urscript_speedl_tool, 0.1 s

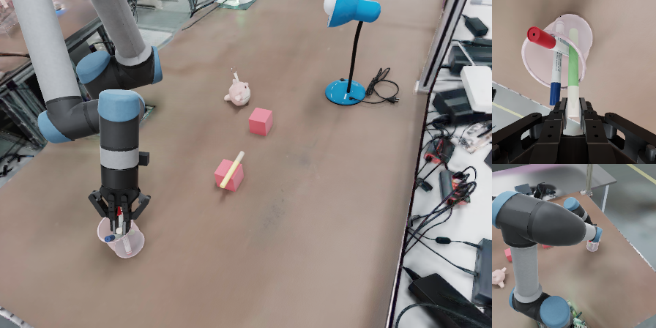R -354 620 373, -22 85 -47, 97 25 -1, 14. Camera 762, -8 76 65, 99 11 0

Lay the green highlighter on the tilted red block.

speedl(in_tool([-0.184, 0.003, -0.148, -0.01, 0.07, 0.02]), a=5)
rq_move(255)
